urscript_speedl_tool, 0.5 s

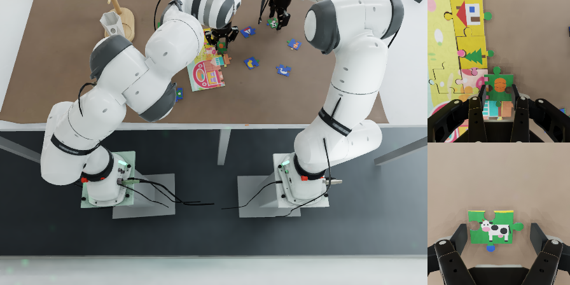R 298 903 916, -1 100 0, 34 0 -94, 77. L 43 879 757, 2 100 2, 98 -2 20, 43. Camera 913, 1 94 33, 100 -1 0

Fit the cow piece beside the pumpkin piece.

speedl(in_tool([0.000, 0.000, 0.005, 0.00, 0.00, 0.00]), a=5) # right
rq_move(31) # right
speedl(in_tool([-0.002, 0.000, 0.004, -0.01, 0.00, 0.01]), a=5) # left
rq_move(158) # left
